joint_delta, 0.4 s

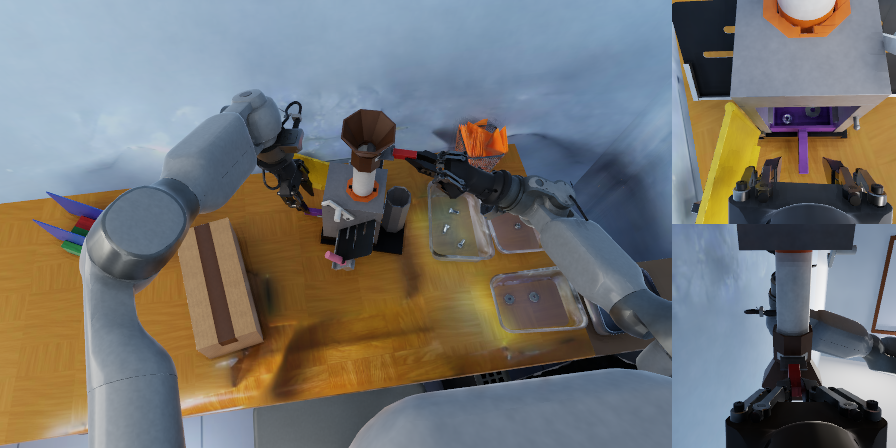R joints -22 38 -24 63 -92 -26 73, 557 -161 304, 26 89 37, -96 28 0, 14. L joints 150 82 -83 -40 -49 0 65, 615 31 74, -10 -32 -94, -96 29 0, 48. Camera 103 34 990, 44 -6 -90, -13 -99 0

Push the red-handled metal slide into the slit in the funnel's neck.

R497517529489473522508486 L500500500500500500500501
